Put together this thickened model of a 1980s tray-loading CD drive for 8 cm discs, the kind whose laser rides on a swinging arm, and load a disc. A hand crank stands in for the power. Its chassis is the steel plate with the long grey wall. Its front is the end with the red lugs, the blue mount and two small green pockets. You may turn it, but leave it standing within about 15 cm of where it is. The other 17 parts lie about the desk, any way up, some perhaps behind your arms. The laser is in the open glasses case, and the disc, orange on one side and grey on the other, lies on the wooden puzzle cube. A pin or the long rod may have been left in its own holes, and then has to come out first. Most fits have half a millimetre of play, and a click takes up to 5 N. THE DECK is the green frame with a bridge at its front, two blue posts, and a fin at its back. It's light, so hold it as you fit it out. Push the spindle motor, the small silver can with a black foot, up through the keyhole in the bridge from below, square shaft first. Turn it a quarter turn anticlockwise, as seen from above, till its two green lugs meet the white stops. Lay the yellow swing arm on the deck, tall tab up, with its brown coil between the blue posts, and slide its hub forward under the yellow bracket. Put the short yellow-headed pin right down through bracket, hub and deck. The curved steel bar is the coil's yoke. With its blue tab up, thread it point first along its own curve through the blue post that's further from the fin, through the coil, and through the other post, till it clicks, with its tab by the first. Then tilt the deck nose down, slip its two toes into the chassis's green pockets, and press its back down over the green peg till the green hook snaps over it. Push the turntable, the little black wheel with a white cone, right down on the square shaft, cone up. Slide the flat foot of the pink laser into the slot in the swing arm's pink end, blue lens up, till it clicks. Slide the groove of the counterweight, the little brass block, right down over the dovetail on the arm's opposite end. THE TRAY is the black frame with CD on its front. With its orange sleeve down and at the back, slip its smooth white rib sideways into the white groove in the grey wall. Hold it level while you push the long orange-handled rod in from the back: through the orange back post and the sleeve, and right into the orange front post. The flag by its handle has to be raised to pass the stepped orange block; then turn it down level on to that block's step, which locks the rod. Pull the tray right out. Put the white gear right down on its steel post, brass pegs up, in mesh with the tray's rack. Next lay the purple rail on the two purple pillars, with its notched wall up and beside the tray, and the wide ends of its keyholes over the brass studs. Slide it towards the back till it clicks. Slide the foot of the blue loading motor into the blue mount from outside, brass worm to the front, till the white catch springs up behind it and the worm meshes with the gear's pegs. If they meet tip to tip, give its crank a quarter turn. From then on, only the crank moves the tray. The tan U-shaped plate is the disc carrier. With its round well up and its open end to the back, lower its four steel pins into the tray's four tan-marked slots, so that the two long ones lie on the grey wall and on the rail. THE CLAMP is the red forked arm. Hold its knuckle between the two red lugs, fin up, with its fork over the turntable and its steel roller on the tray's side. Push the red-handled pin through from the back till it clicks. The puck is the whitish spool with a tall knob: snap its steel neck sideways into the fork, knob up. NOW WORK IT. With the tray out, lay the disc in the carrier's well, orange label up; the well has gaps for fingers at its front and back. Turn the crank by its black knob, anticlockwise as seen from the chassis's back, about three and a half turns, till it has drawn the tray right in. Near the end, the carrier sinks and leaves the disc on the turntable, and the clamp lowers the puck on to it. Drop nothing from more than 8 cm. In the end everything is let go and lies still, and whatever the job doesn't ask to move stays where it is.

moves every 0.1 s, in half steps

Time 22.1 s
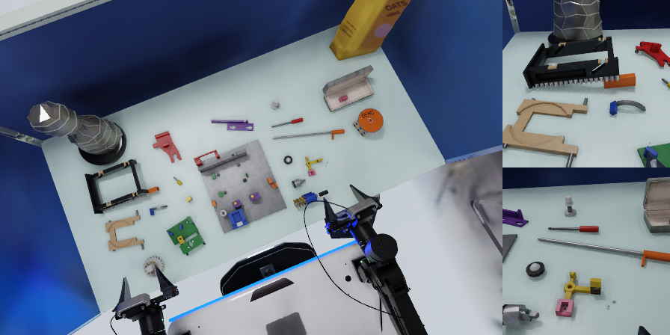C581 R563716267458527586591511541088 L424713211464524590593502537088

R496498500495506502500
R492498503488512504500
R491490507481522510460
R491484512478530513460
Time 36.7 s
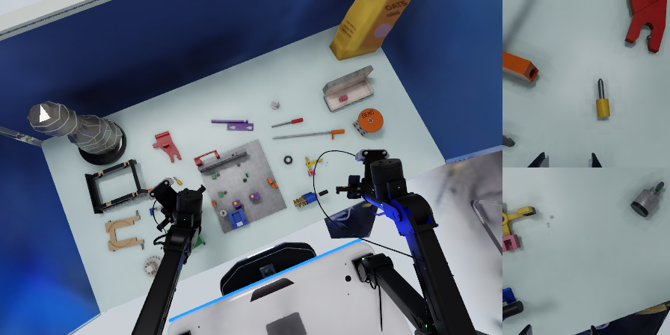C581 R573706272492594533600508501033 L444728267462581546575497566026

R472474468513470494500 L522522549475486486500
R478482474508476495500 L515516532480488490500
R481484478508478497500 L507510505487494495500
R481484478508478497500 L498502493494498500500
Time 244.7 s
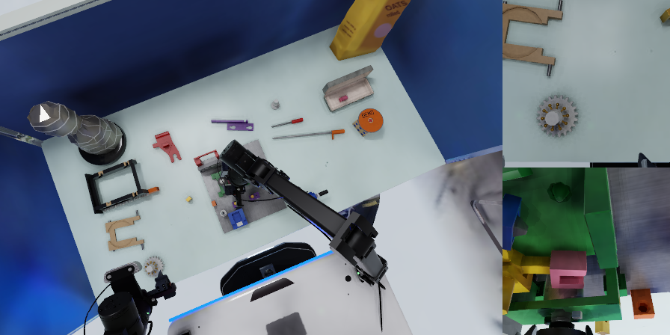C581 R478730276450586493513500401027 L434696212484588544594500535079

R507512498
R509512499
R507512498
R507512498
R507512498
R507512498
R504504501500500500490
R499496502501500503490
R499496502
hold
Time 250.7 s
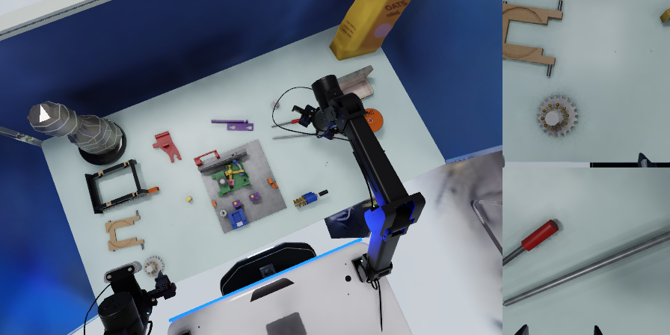C581 R548720317488598512590516459037 L434696212484588544594500535079

R562508539514476486500
R565506543515474484500
R555506536512476485500
R560508538513476484500
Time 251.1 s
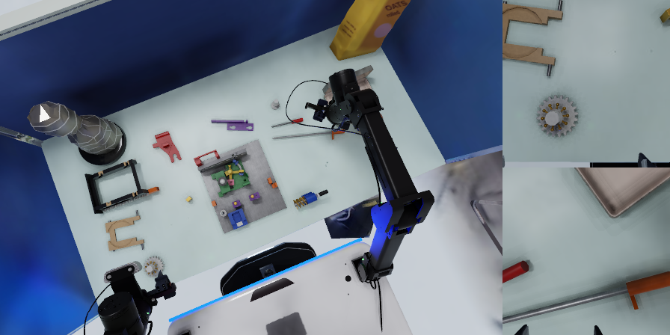C581 R558720323492598519596513474037 L434696212484588544594500535079

R563510542515472484500
R556508539514476486500
R556508537512478485500
R551508535511478487500
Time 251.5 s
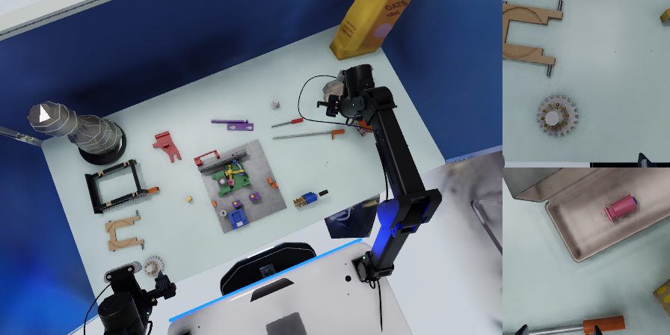C581 R568721330495596526599508489037 L434696212484588544594500535079

R545510533511478489500
R539510526508484490500
R531510521505488491500
R525510518505490491500
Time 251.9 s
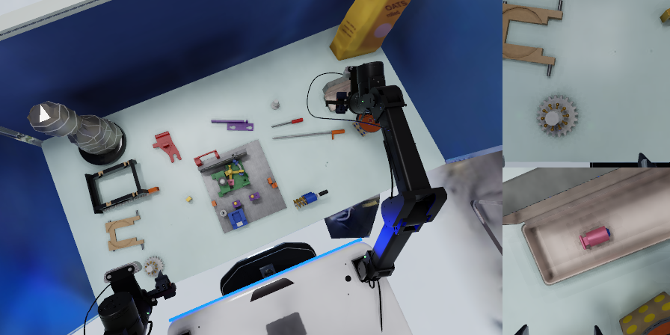C581 R574721334496595530600505500037 L434696212484588544594500535079

R521508517505490493500
R522508515505492493500
R521510512502494494500
R518508514504494495500
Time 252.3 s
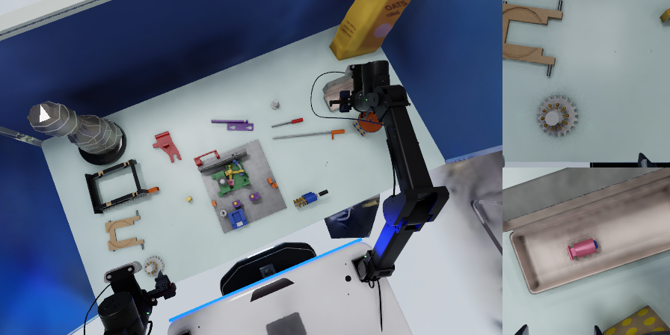C581 R577721336496595532600502505037 L434696212484588544594500535079

R516508513504496495500
R515506512504496495500
R510508506
R507508503
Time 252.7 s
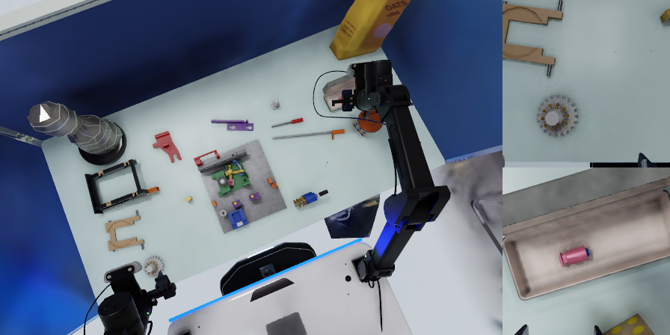C581 R579721337497594534600501508037 L434696212484588544594500535079

R506508502
R505506504
R505506504
R506506502
R504504501
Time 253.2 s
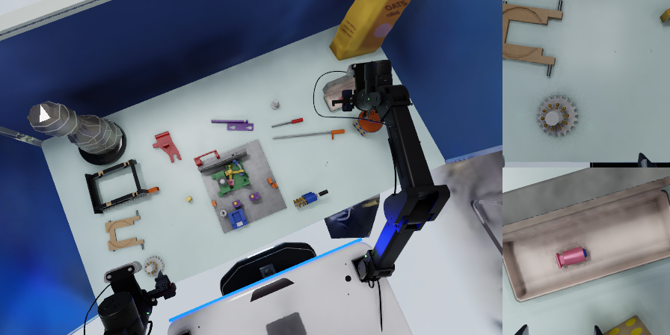C581 R579722338497594534600500508037 L434696212484588544594500535079

hold
hold
hold
R501506503502494501500
R502510505504488501500
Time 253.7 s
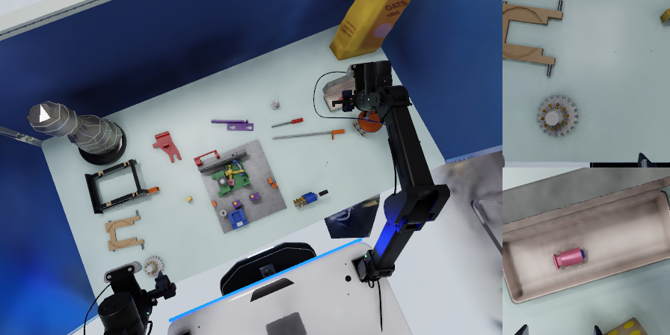C581 R580723338498594534600499509037 L434696212484588544594500535079

R503512510507478503500
R502512511510472506500
R498504510510478506500
R498498510511482504500
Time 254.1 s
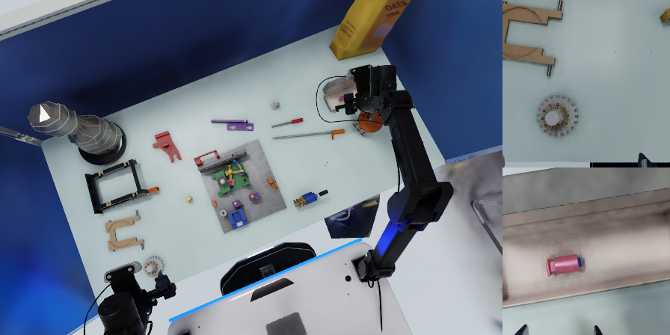C581 R582727339491593537598500521037 L434696212484588544594500535079

R498496512511480504500
R496500511510478506500
R497498507507486505500
R497500507507486503500
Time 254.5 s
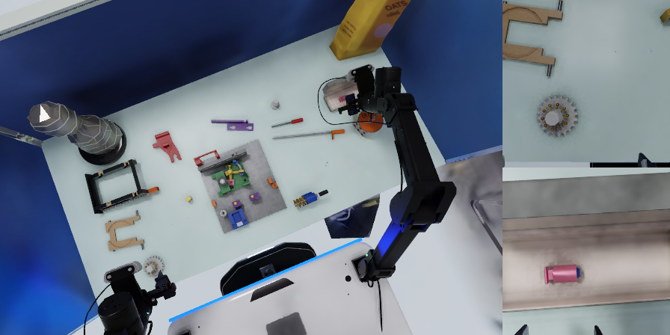C581 R582728340486591540595501531037 L434696212484588544594500535079

R497502507509482504500
R495502507507482505500
R496496505505490504500
R494496504503496503500
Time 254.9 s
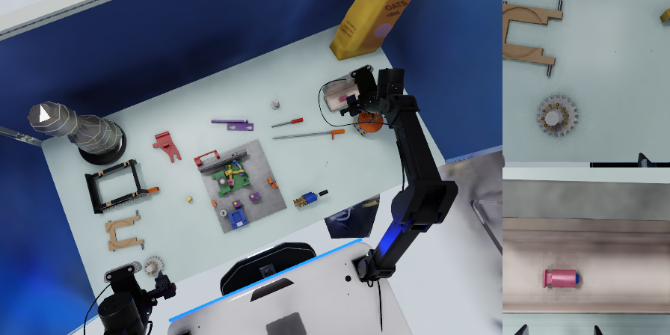C581 R583729341483589542593500538037 L434696212484588544594500535079

R493496502
R494496500
R492496499
R491496501
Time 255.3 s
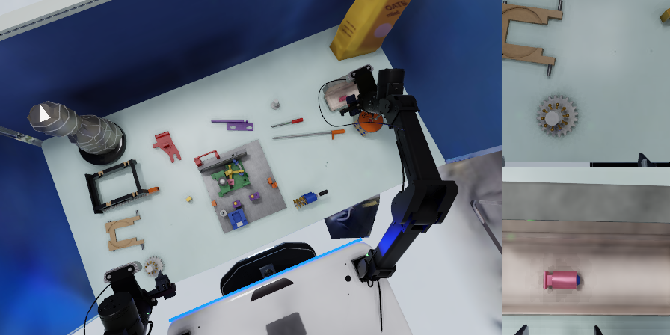C581 R582729341482589542593501538037 L434696212484588544594500535079

R496496500
R497496501
hold
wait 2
R496508505
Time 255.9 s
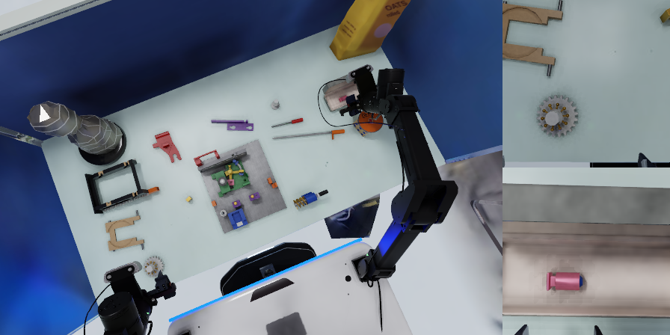C581 R582729341481589542592502538037 L434696212484588544594500535079

R494520510
R490532515500498500500
R492538516
R494530515
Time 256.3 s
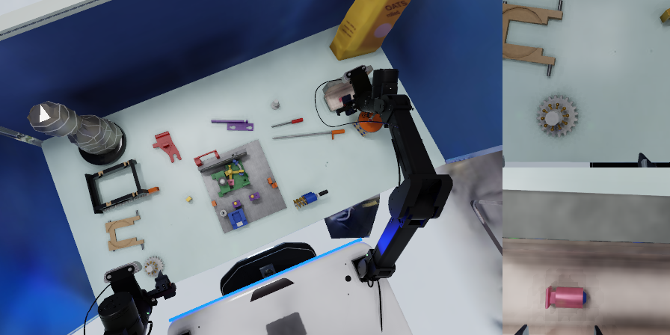C581 R580734344481589542592502539037 L434696212484588544594500535079

R495522513
R496520511503500499500
R496520509
R499520508
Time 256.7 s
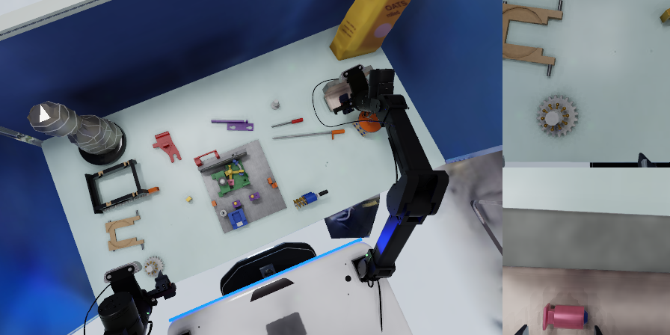C581 R579736346480588543592501540037 L434696212484588544594500535079

R500522506
R500522506
R499518508
R502512507
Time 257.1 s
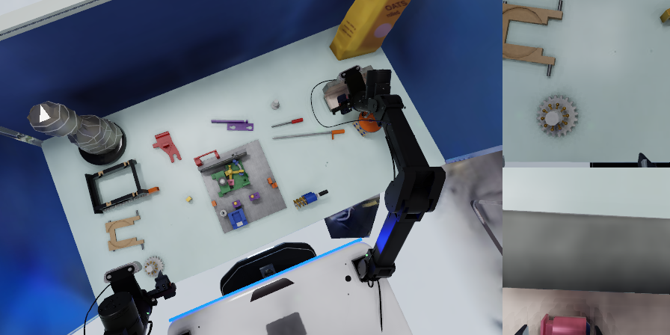C581 R578739346480588543591501541037 L434696212484588544594500535079

R503508503
R504506501499502497463
R504506501499502497463
R504506501498502499473
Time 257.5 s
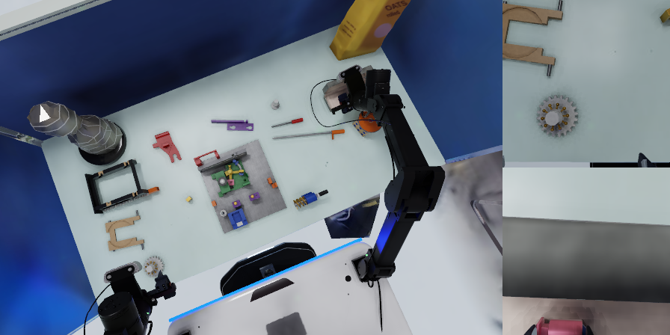C581 R578739347480588543591501541028 L434696212484588544594500535079

R504506500498502499473
R503506499498502499473
R503506499
R503504499
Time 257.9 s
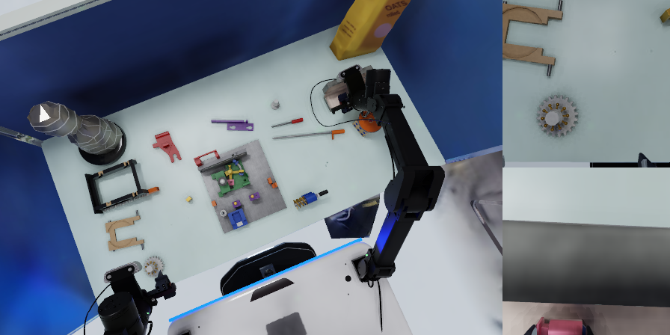C581 R578739347480588543592501540028 L434696212484588544594500535079

R503504499
R503504499
R503504499
R501504498
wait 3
R501488498
R501474498
R495450492500504500490
R485430490
R469422475505512504490
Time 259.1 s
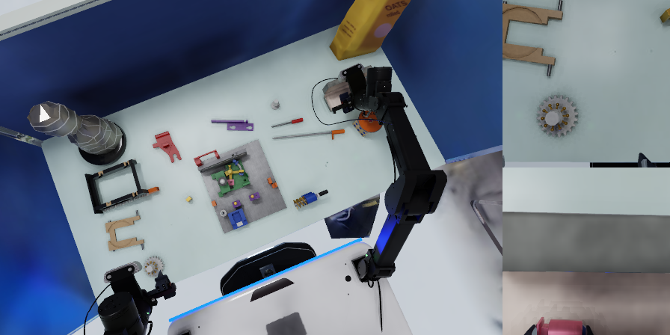C581 R579736345483590541593500538028 L434696212484588544594500535079

R454430463505520504490
R459450462505520504490
R456462465505524504490
R451464466505528504490
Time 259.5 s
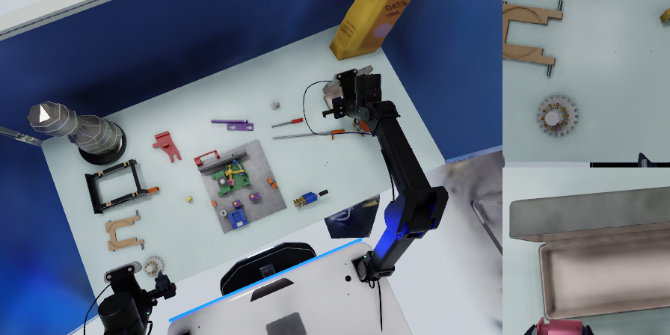C581 R570727337489589544597500524028 L434696212484588544594500535079

R450464470507526503490
R438476493507528505490
R435490513507532503490
R450496517506526502490
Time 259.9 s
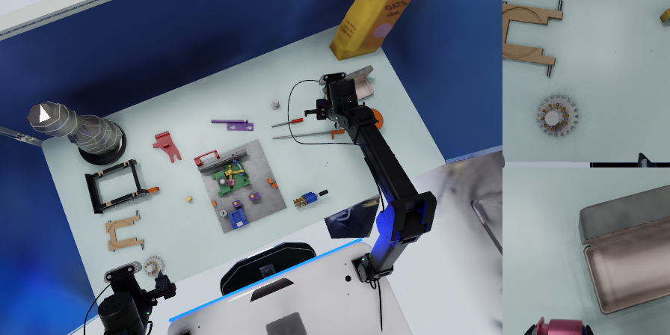C581 R558726335497588547600499508028 L434696212484588544594500535079

R453506522503522503490
R457510539503524503490
R450516545504526501490
R448522533503520503490
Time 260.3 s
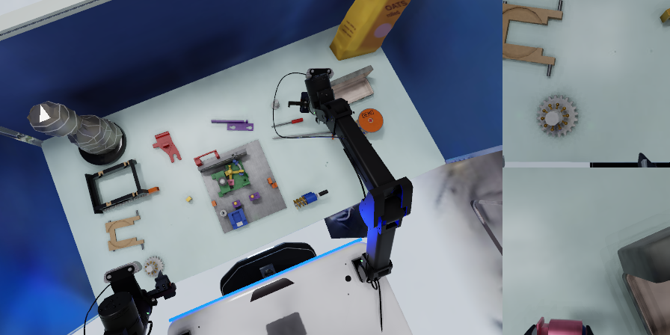C581 R549731342503588548600500494028 L434696212484588544594500535079

R461520528503518503490
R472514523504514501490
R484504519504510501490
R489506511502506501490
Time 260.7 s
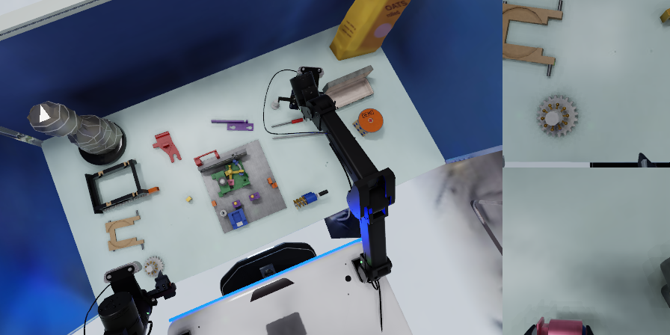C581 R544736345506588548599500487028 L434696212484588544594500535079

R493508508
R495508507502504501490
R495504509
R492498510506502502490
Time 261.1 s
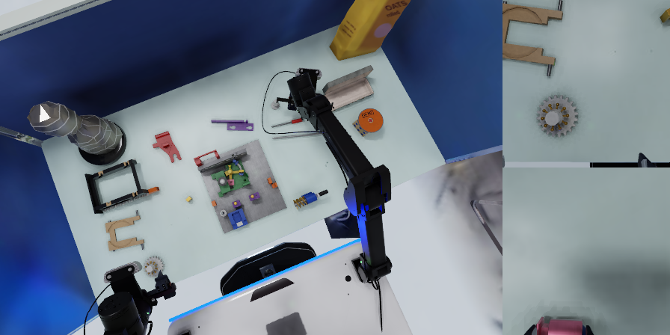C581 R544739346508588546599499485028 L434696212484588544594500535079

R495498509506500502490
R495500507
R498504506
R497502503
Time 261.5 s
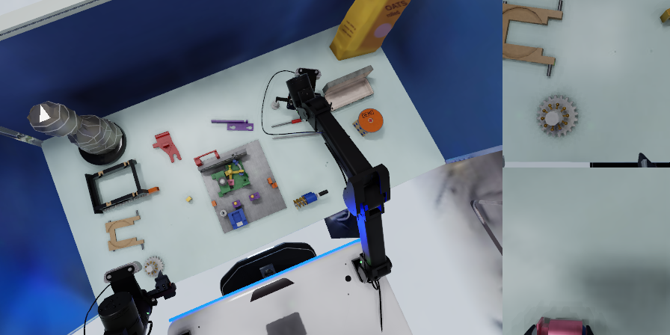C581 R543740347508587549599500484028 L434696212484588544594500535079

hold
hold
hold
R499500497499500502514
R499500497499500502510
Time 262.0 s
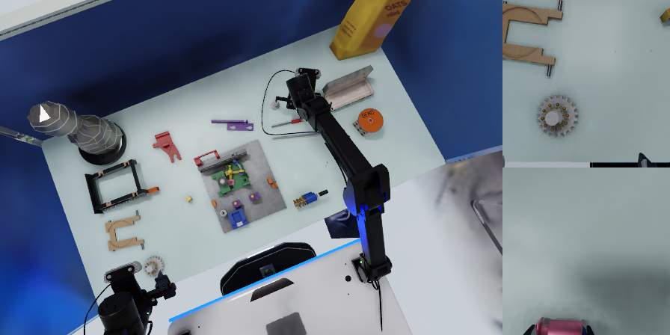C581 R543741347507587549599500484033 L434696212484588544594500535079

R497500497497500501508
R497492503
R498490506
R500494504
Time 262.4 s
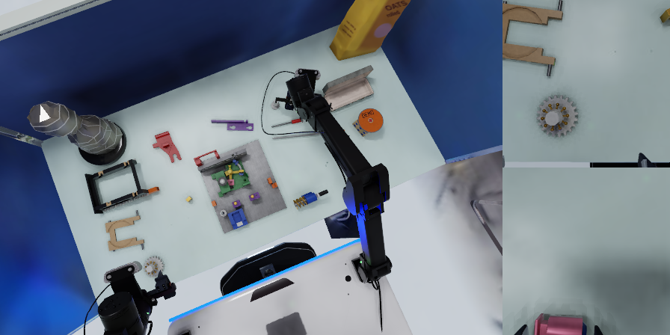C581 R543741346507588548599500484037 L434696212484588544594500535079

R501488498
R500480494
R498462484
R497446475
R496440473
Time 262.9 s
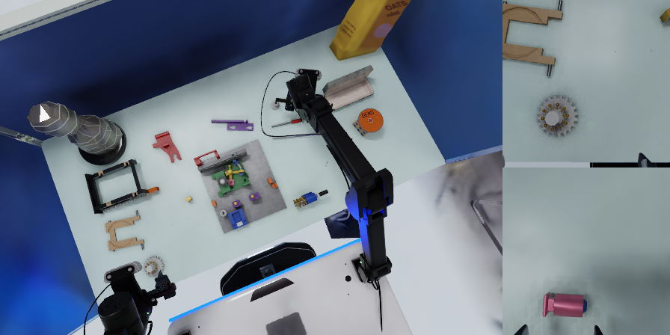C581 R542736344507588548599501484037 L434696212484588544594500535079

R498444471
R503468482
R503486493
R505496498
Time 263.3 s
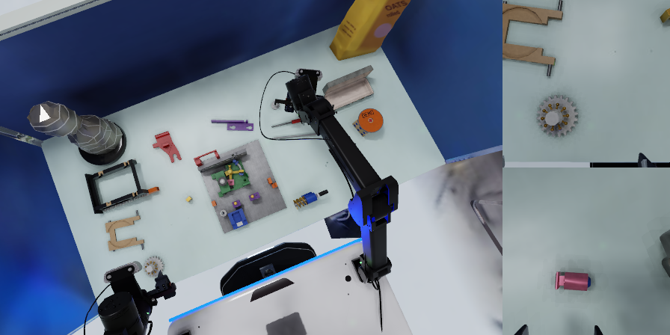C581 R541729340506588548599502485037 L434696212484588544594500535079

R505496498
R506496500
R506496500
R504496501
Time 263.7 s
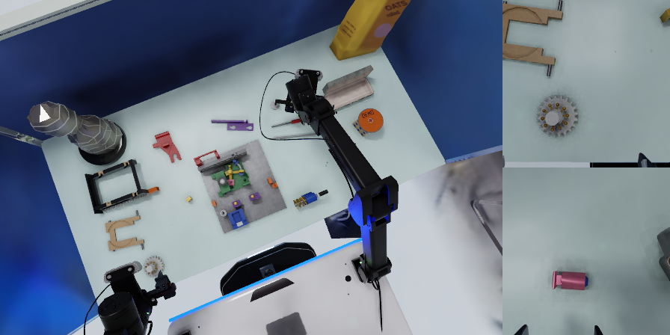C581 R541730340507588548599501485037 L434696212484588544594500535079

R502496501
R500496500
hold
hold
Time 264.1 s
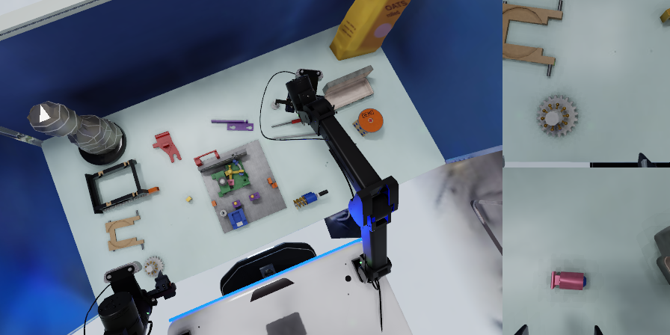C581 R542729340507587548599500484037 L434696212484588544594500535079

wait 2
R500502500510500497500
R499506497516502498500
R496506499523502496500
R493506502529502496500
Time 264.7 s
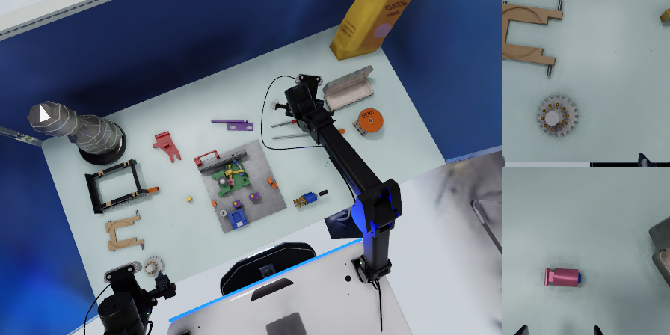C581 R542731339510583555599499483037 L434696212484588544594500535079

R494502504525502497500
R495502507525502497500
R497504503525504497500
R499502504518502498500
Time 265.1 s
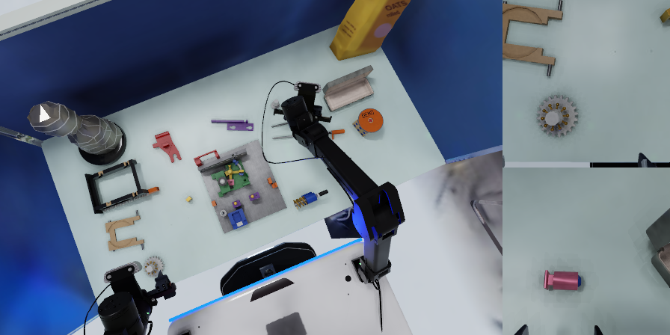C581 R542733338513575565598499482037 L434696212484588544594500535079

R496496505511500500500
R498494506
R500498504
hold
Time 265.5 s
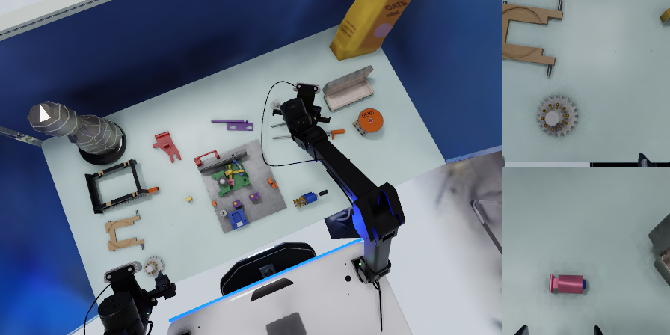C581 R541732339513572568598500482037 L434696212484588544594500535079

hold
hold
hold
hold
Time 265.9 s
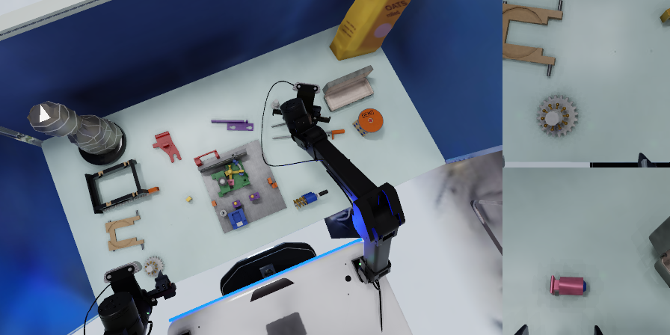C581 R541732339513571569598500482037 L434696212484588544594500535079

R502510507
R504518517
R505528526
R504528527500498500500
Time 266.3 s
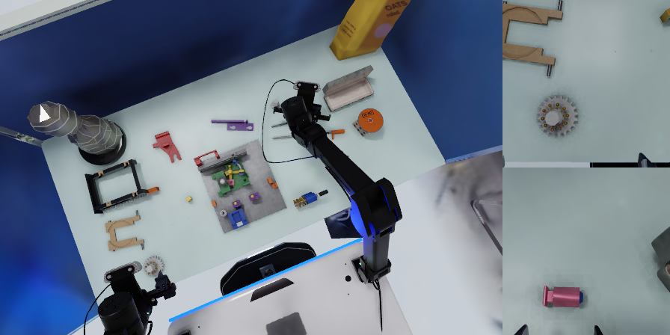C581 R543735342514571569598499481037 L434696212484588544594500535079

R500522522
R497518518
R496516516
R497516514
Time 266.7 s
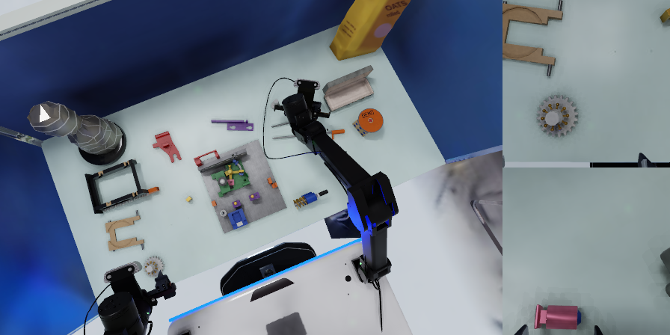C581 R543738345514571569598499482037 L434696212484588544594500535079

R498514512
R497512514
R497512514
R496514511
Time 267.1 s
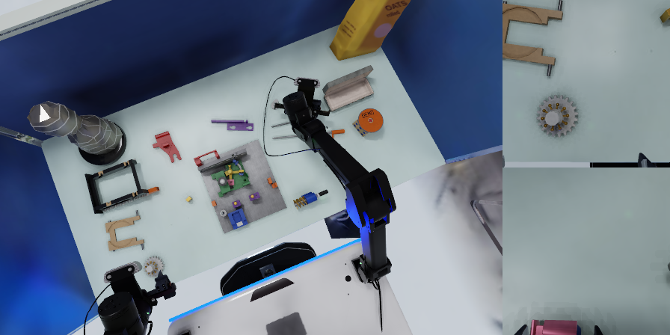C581 R544740347514571569598499482037 L434696212484588544594500535079

R495510507
R494506504
R495502502501496503463
R495504502501496503463
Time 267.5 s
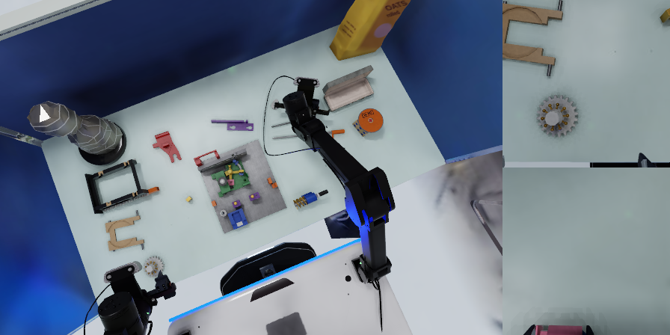C581 R544741348513570570598499482028 L434696212484588544594500535079

R496504500499498502472
R496504499497498503473
R496504499497498503473
R498504499
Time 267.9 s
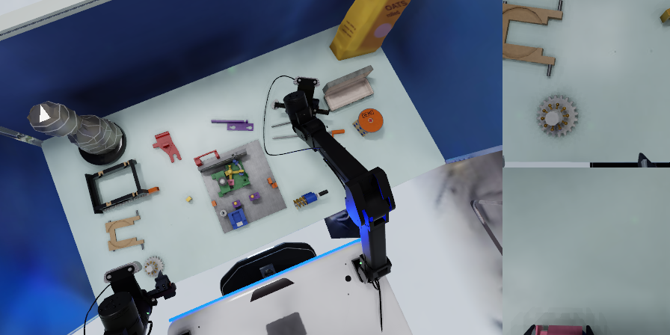C581 R543741348512571570599500483028 L434696212484588544594500535079

R499504497
R499504497
R499504497
R498504499
R498504499
R499504497
R499504497
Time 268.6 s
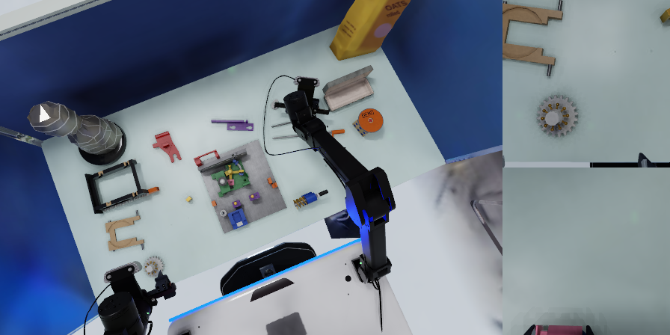C581 R543741348512571570599500483028 L434696212484588544594500535079

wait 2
R501488498
R501474498
R497456492
R494436489
R484434470508502501490
